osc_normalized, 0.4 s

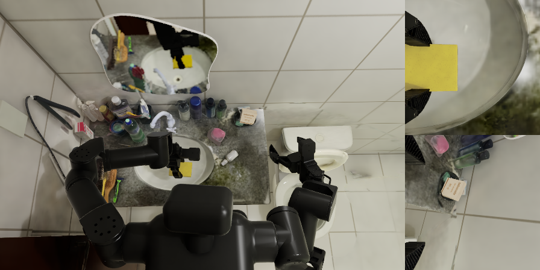R 369 -330 226, 78 22 -59, 27 -96 1, 105. L 312 102 -4, -14 -16 -98, -99 8 13, 61. Camera 22 -18 1318, 33 1 -94, -1 -100 -1

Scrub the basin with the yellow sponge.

[0.000, 0.000, 0.000, 0.000, 0.000, 0.000, -1.00, -0.142, -0.370, 0.308, -0.032, -0.063, -0.152, 0.14]
